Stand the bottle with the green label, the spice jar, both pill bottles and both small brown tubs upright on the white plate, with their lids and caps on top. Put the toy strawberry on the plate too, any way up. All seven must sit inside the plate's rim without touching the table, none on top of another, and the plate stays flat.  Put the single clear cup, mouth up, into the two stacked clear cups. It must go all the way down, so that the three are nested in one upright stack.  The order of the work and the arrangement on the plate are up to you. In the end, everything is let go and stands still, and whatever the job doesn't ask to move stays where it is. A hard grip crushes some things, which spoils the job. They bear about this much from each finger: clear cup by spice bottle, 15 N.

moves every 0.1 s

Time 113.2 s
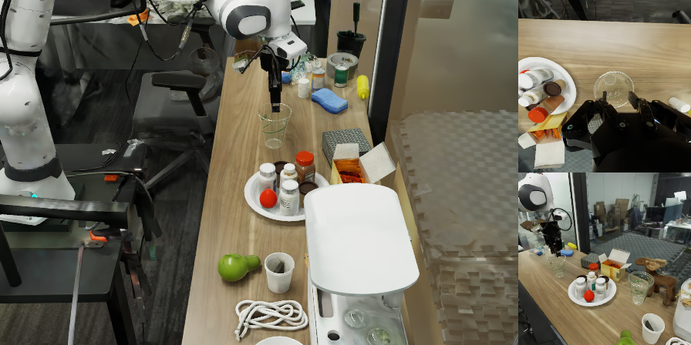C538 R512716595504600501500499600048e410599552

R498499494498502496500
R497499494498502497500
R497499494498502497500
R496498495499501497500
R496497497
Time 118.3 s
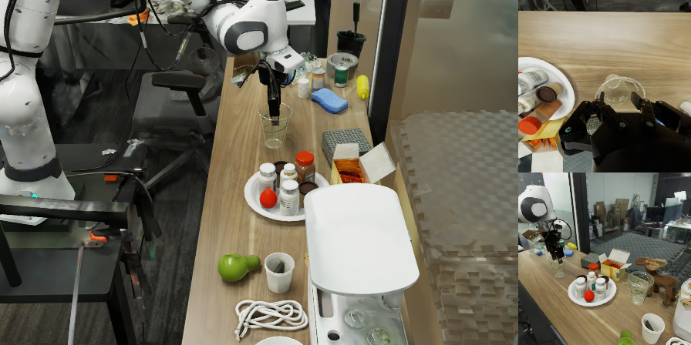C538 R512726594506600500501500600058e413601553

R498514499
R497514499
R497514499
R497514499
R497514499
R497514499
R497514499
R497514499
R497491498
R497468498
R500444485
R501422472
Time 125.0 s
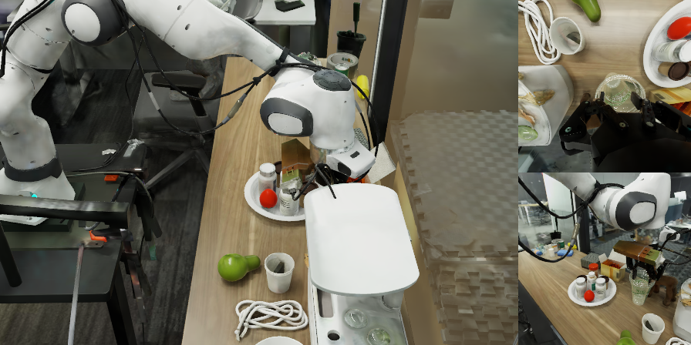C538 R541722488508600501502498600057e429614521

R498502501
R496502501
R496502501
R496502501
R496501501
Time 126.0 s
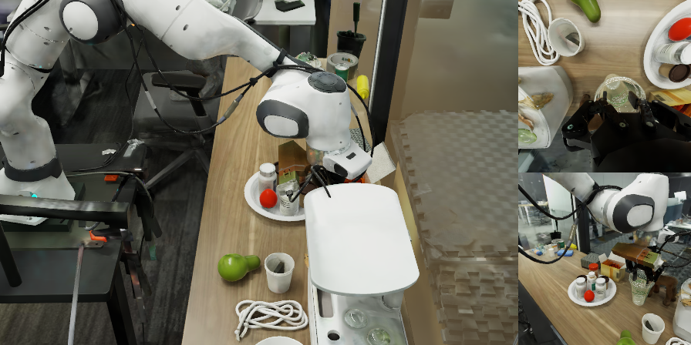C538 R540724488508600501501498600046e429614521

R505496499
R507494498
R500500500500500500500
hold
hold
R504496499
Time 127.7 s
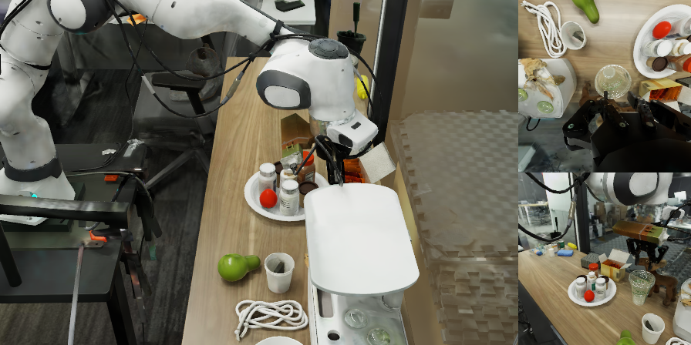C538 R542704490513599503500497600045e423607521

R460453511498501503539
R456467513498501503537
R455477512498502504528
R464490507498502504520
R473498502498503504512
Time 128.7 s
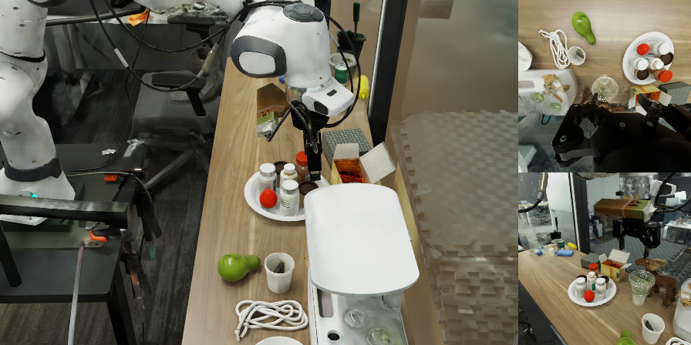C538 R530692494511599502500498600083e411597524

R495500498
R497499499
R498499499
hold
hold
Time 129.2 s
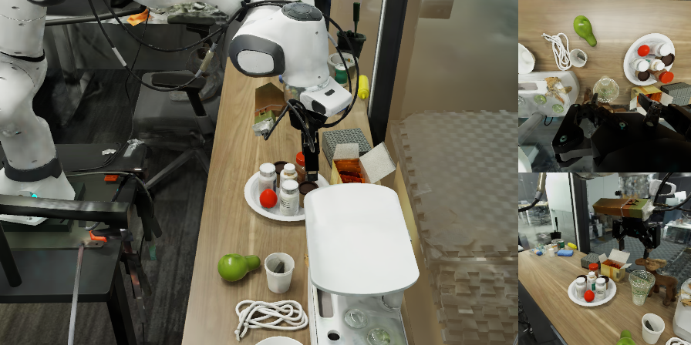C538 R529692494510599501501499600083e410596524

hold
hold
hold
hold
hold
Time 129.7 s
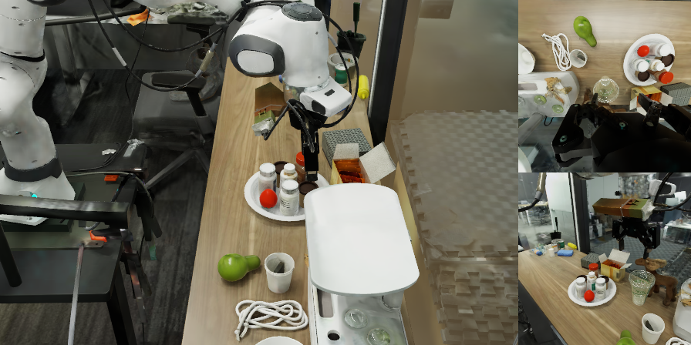C538 R529692494510600501501499600083e410596524

hold
hold
hold
hold
hold
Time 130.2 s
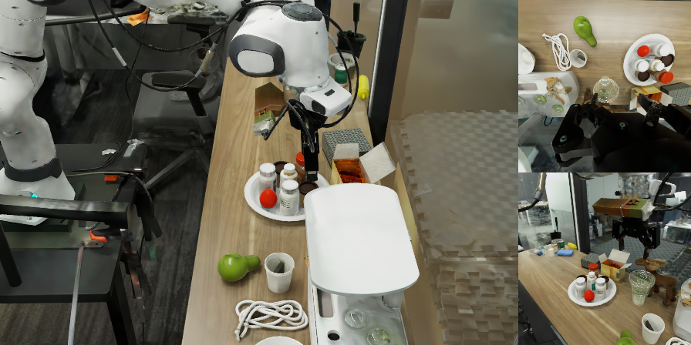C538 R529692494510600501501499600083e410596524

done
